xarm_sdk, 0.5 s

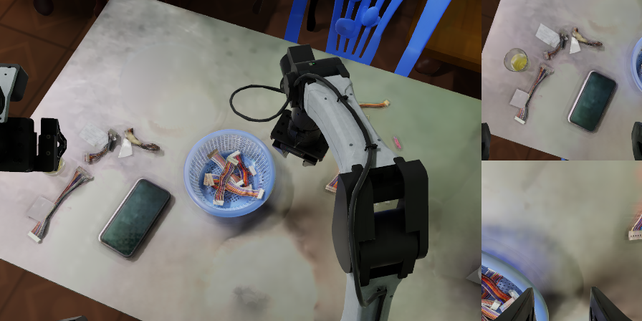R 372 -136 91, -4 2 -100, -43 -90 0, 39. L 268 273 318, 46 -1 -89, 0 -100 2, 98. Camera 0 -42 872, 42 2 -91, 4 -100 0
right.set_servo_cartesian([372.2, -135.6, 91.0, 179.9, 2.7, -25.3])
right.set_gripper_position(341)
left.set_servo_cartesian([267.6, 272.8, 318.3, 179.0, -27.6, 0.4])
left.set_gripper_position(850)

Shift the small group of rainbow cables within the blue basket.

right.set_servo_cartesian([388.3, -68.8, 102.8, 180.2, 2.0, -31.1])
right.set_gripper_position(342)
left.set_servo_cartesian([267.7, 272.8, 318.6, 178.9, -27.7, 0.4])
